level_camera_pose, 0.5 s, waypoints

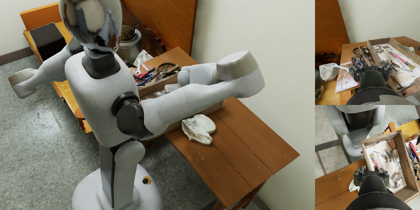R 83 1000 789, -17 98 13, -18 -16 97, 41. L -108 1006 1108, 79 58 21, 27 -1 -96, 102. Camera 1130, 0 76 65, 100 0 0
R521750447483598513482484597041 L473752527579558521527499404102

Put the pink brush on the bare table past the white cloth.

R510764461500600501435499576040
